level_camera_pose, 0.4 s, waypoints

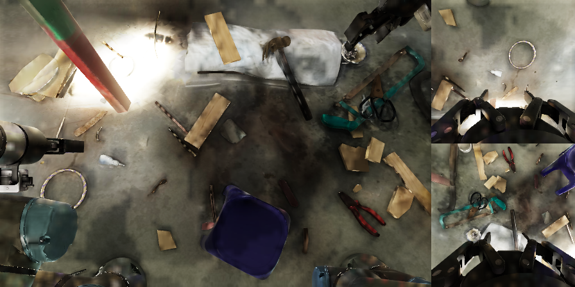R 349 479 381, 0 100 0, -94 0 -35, 76. L -374 573 148, -4 98 21, -100 -4 -1, 88. Camera 770, 0 96 27, 100 0 0
R587620345500600500406500465076 L406643287496598521400496499088

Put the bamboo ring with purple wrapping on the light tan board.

L399681265500600500400500498088
